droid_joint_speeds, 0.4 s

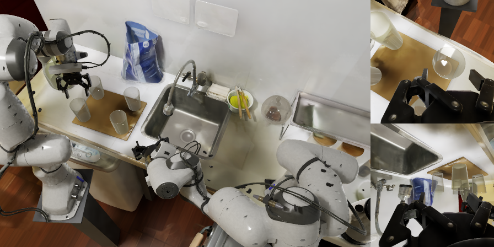R joints -16 -61 104 -134 -7 166 90, 150 118 164, 80 32 -50, -38 93 0, 89. L joints 4 5 -2 -133 -5 108 -5, 374 472 142, -49 -10 -87, -17 99 -2, 86. Camera -428 -56 1222, 53 2 -85, 4 -100 0

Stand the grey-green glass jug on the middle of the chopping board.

[0.00, -0.01, 0.00, 0.00, 0.00, 0.00, 0.01, 0.00, 0.02, -0.07, 0.02, 0.26, 0.18, 0.03, 0.33, 0.45]
